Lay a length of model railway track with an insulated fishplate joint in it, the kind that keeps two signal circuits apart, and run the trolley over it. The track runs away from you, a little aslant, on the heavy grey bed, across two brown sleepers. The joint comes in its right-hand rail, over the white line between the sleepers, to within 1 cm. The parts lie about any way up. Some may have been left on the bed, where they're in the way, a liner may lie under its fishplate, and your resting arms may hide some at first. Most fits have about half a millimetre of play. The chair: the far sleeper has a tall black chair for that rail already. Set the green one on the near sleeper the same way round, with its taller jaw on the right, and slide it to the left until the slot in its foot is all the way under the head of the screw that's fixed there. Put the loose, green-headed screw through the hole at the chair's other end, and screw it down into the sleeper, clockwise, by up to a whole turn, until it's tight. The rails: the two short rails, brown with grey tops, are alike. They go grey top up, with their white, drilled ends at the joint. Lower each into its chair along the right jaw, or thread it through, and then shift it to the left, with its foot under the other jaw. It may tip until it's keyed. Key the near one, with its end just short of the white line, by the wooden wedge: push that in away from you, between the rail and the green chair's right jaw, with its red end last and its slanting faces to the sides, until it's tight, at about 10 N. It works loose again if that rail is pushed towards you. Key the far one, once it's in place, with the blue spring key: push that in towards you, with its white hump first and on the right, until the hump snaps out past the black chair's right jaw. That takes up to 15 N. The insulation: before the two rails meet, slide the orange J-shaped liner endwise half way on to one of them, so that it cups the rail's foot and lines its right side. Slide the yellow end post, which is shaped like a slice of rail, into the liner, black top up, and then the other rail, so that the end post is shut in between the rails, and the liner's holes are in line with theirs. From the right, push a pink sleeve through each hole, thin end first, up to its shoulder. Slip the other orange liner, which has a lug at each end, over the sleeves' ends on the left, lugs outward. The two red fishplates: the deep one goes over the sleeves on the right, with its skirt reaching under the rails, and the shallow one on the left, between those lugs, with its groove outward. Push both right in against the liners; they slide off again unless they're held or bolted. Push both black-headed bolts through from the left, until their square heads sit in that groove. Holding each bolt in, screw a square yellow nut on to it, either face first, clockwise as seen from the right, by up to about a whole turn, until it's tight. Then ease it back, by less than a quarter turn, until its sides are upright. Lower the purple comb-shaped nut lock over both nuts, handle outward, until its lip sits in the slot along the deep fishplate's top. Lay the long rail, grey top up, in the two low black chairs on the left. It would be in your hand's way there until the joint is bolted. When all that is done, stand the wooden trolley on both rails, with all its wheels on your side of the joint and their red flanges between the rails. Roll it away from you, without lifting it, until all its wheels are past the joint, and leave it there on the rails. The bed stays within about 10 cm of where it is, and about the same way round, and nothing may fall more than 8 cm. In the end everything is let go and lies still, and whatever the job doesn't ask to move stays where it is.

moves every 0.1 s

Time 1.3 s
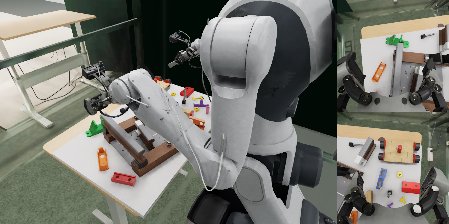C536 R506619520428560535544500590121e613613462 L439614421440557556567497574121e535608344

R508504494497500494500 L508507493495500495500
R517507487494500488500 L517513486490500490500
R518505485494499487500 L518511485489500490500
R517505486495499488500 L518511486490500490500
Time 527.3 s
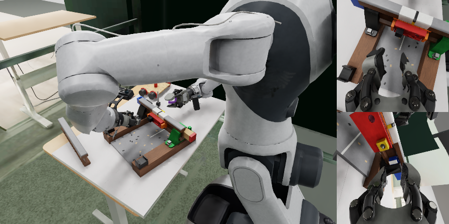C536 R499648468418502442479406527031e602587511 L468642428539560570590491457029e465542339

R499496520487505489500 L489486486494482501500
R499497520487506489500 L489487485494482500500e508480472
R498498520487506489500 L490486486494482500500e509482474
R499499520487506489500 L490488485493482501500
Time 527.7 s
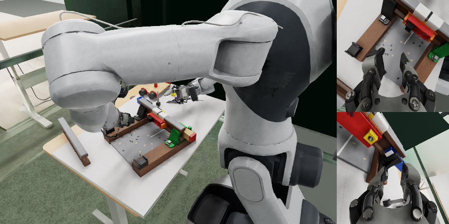C536 R497646475415505448467418547031e604585513 L462638421519568571598489484029e468535327

R499500520487506489500 L490486486494483500500
R499502519486506489500 L490486486494483500500
R499505520487506489500 L489487486494482501500
R499507521487506489500 L491487486495482500500
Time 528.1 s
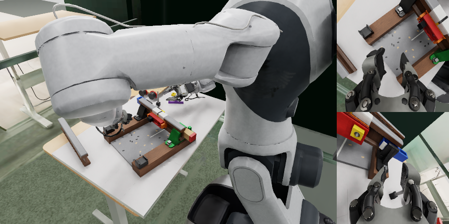C536 R496647482412508453459436565031e606584513 L457633415499575566599490512029e473532317

R499509522487506489500 L491487486495482500500
R499511522487506489500 L490487487494482500500
R498513521487506489500 L491487487494482500500
R498514520487506489500 L490486487494483500500
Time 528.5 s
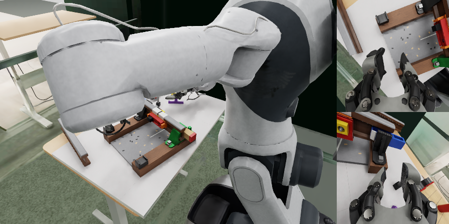C536 R495651490410514458456458579031e605584513 L452629408482581555591493540029e478531310

R498515519487506489500 L490486488494483500500
R498516520487506489500 L489485488494482501500
R498515518488505490500 L492487489495484501500
R498512515490505491500 L493489492496488501500
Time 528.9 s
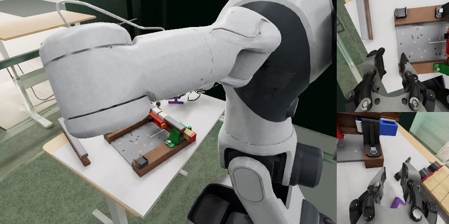C536 R494656496410520462458480588031e604585512 L448625402469586541579499562029e480531308

R498509513492504493500 L494491494497490500500
R499505508496502497500 L497494498499494500500
R499504508497502497500 L500497501
R498504508495502496500
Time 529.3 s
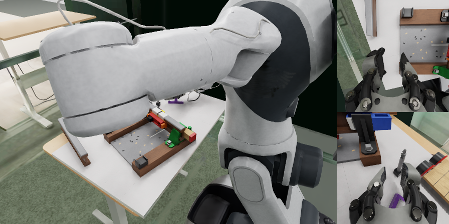C536 R494659499410523462459490591031e603586512 L446623401466586537574500567029e480530308

R498504509496502496500
R498504508496503497500
R499504508496503497500
R500505508496502496500
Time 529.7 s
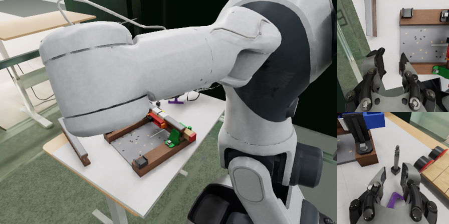C536 R493661501410525463462498592031e601586512 L447623401466586537574500567029e480530308

R500504506497501497500
R499501504
R499500502
R500500502
R500500503
R501500502
R501500501
R500500501
R501500502
R501500502
R493501499
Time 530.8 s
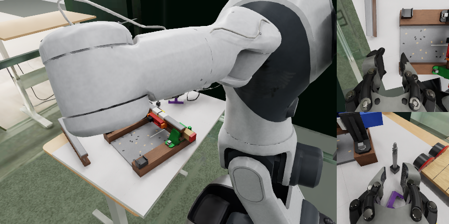C536 R493661502411526464462500593031e600587511 L447623401466586538574500567029e480530308

R488503497501499500500
R487501496
R489502497
R491502497
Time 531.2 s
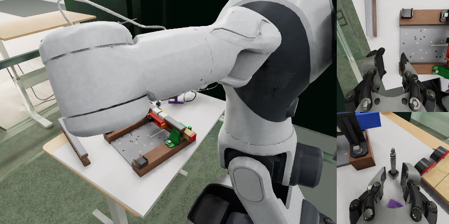C536 R488662501411526463462499592031e597588510 L447623401466586538574500567029e480530308

R493502497
R496501498
R496502498
R495502498
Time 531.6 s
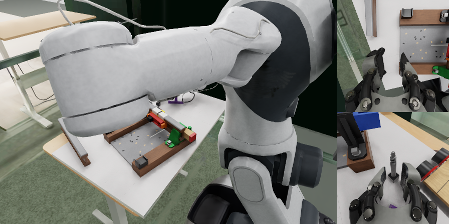C536 R486663500411526463462499592031e595589509 L447623401466586538574500567029e480530308

R494502497
R495501498
R497501499
hold
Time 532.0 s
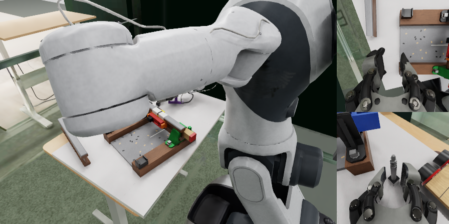C536 R485663499411526463462500592031e593590508 L447623401466586538574500567029e480530308

R500500501500499500469
R500500500500499500469
R500500501500500500482
R501501499500500500488
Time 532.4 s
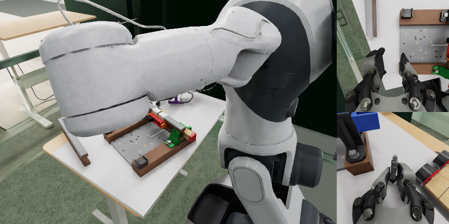C536 R484663500411526462461500592013e593589508 L447623401466586538574500567029e480531308

R501501500500500500488
R501501500500500500488
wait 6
R500486498 L504499507507503499507
R499472497 L508499515514507498507
R495463495495501500490 L508502511514506498505
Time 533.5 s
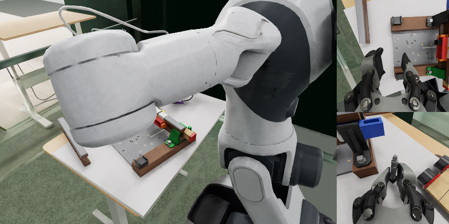C536 R484657497411526462461502592013e597587511 L449621406470580551579490561035e482532305

R492462493491501499490 L505503506511504498500
R492463488490500499490 L506503506510503498500
R495476495495501500490 L503503502505501499500
R495476494494501500490 L504504502505502499500
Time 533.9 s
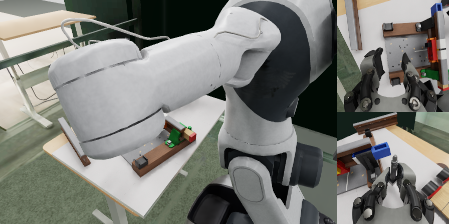C536 R482646493411523460462513592013e600583514 L451621410474573563581481555035e484534303

R493471490491501499490 L505502507509504498500
R491464486490500499490 L506504507510504498500
R494476493495500500490 L503504502506502499500
R494476494495501500490 L504505503505503498500
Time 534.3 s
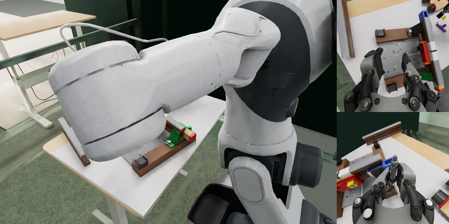C536 R479636488412520458463525590013e602581515 L453621413479565573584473548035e484535304

R493471490492501499490 L505502507509504498500
R491462486490500500490 L506504507510504498500
R494476494494501500490 L504505502505503499500
R494478492494501500490 L504505503505503499500
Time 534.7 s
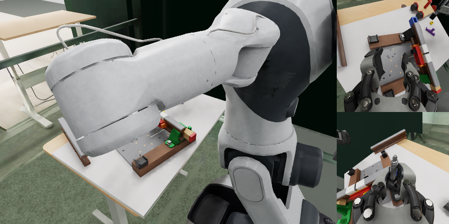C536 R477626483411516457465536586013e603580516 L454620417484555582586466539035e482535306

R492473487491501498490 L506502508509504498500
R490466482490500499490 L507505508510505498500
R493477490495500500490 L504505503505503499500
R492484487491500499490 L505506504507504498500
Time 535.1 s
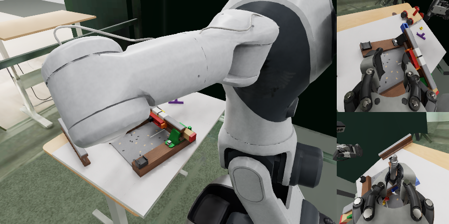C536 R474617477411513456466547581013e602579516 L456619420490543590587460529035e478536310

R488483479484501497490 L508502511514506498500
R486485472482501498490 L510505513515507498500
R487491472482501498490 L511505514515507498500
R487496472481501497490e484511491 L510505514515507498500
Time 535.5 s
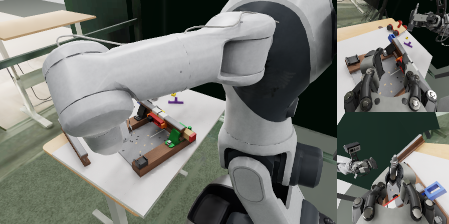C536 R469612468411505455470568567013e597583514 L460618427501520598588453509035e472541320

R486497471481501497490e483512489 L510504514515508497500
R487499471483500497490 L509504513514507497500
R488499475485500498490 L508505512512506498500
R491498482489501498490 L507505508509505499500
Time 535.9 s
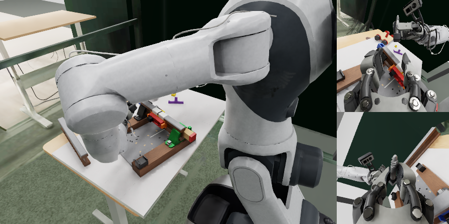C536 R464612458410499456474583550013e592588509 L464618432511499599586450490035e468550331

R496498491495501499490 L504504510505503499500
R499497497 L503503511503501499500
R499498500 L503500511
R499498500 L503501508501501500500
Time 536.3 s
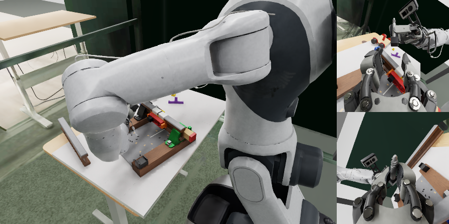C536 R463612456410498456475584548013e591589508 L465618437513494599585450486035e467554336

R499498501 L502501506
R499498501 L502502506501501500500
R499498501 L501501506502501500500
R500498501 L502501506
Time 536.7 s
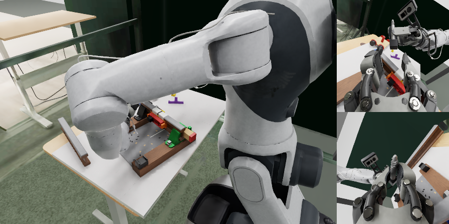C536 R463612456410498456475584547013e591589508 L466618440514492599585451484035e467555338

R500498501 L502502504
R499498501 L501502502
R499499501
R499499501 L499502499
R500498501 L499502499
R500498501 L500502499
R500498501
R500499502
R500499502
R499499501
R499498501
R500498501
R500498501
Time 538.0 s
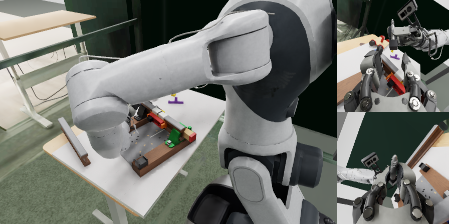C536 R463612456410498456475584547013e591589508 L466618440514492599585450484035e467555339

R500498501
R500499502
R499499502 L502499507498500500500
R499499502 L504499513495501500500
R500498501 L504496513496501500500
R500498501 L503496510
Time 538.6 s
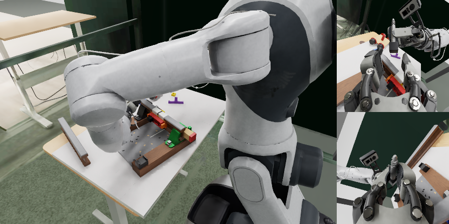C536 R463612456410498456475584547013e591589508 L467618444514497599585450486035e466554340

R500498501 L503498509
R500498501 L503499509
R500498501 L502498508
R500499502 L501499508
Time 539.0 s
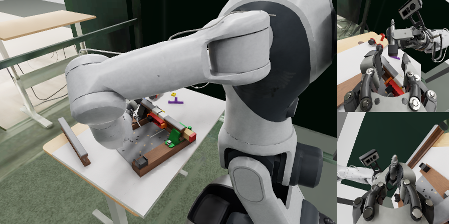C536 R463612456410498456475584547012e591589508 L468618447514498599585449486035e466554342

R499499502 L501499508
R499499502 L501499507
R500498502 L500499503
R500498501
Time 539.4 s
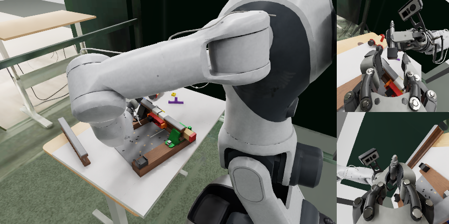C536 R463612456410498456475584547012e591589508 L468618449515497599585450486035e466554343

R500498501 L499500500500500500465
R500499502 L500500501500500500465
R500499502 L500499501500500500479
R500499501 L500499500500500500481
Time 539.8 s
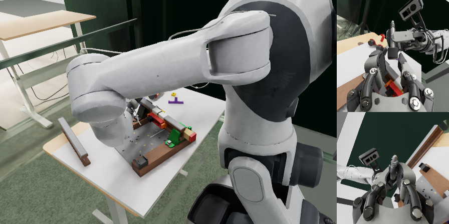C536 R463612456410498456475584547012e591589508 L468618449515498599585450486020e466554343

R500498501 L500499500500500500481
R500498501 L500499500500500500481
R500498501
R500498502
R500499502
R499499501
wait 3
R500499501500500500514
R500500501500500500513
R500500501500500500511
hold
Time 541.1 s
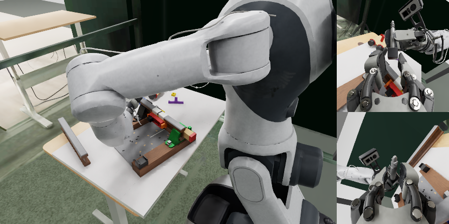C536 R463612456410498456475584547024e591589508 L468618449515498599585450486020e466554343

hold
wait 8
R511500506
R523500511
R529502516501500498500
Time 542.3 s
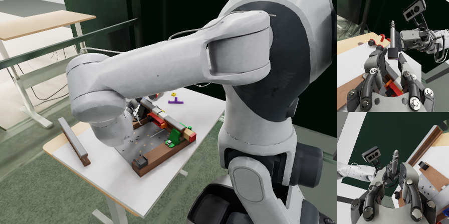C536 R469611459410498456475584547024e596587511 L468618449514498599585450486020e466554343

R529502518503500497500
R527499523508501493500 L502494493499505505490
R526497526512502489500 L503487486497511509490
R517492520509502493500 L499487489498508507490
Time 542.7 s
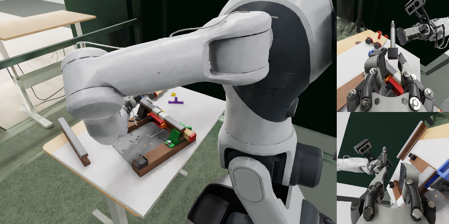C536 R479611467410513458485581557024e607579517 L469615446523501597587456480020e465550340

R516492520509502494500 L499486489498508508490
R522495523511501490500 L505486485496511510490
R516493520509501493500 L499487489498507508490
R516492521509502493500 L500489490498508508490
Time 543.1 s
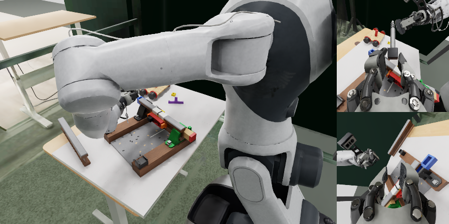C536 R486610475412529462495574567024e615570520 L470610441535509593589465470020e465543336

R522495523511502490500 L504491486497512510490
R516493520509501494500 L500491490498508508490
R516495520510501493500 L499497490497507508490
R521499525512502489500 L502500485496511510490
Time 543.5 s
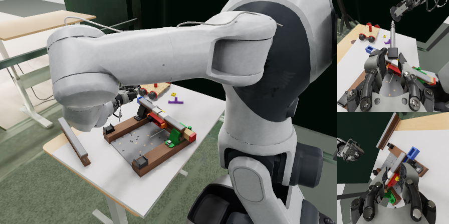C536 R494609484417546469506563577024e621562521 L471609435547518586587475458020e466539334

R514495519509502493500 L500499490498508508490
R513498517508501495500 L498512491499506507490
R518502519510501492500 L502527486497509508490e496503514
R517502522510502492500 L502530486497508507490e496503517
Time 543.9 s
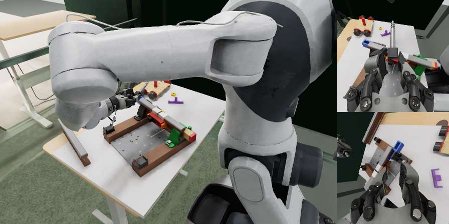C536 R501610491422559478515551585024e626556521 L472615430554526580584484448020e465539337

R515501519509501493500 L501531488497508507490
R516505520509501492500 L501535488497508507490
R516505520510502493500 L502537489497508507490
R510503513506501496500 L502524492497505505490
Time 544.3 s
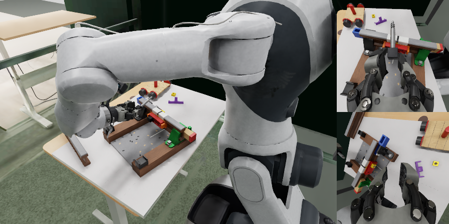C536 R507612499429569487521539590024e628553521 L472627425560535572579490439020e464543343

R511505512506501495500 L502523493498505505490
R515509517508501493500 L502530491498507506490
R517510518509501492500 L503537488497508507490
R511507512506501495500 L502525492498505505490
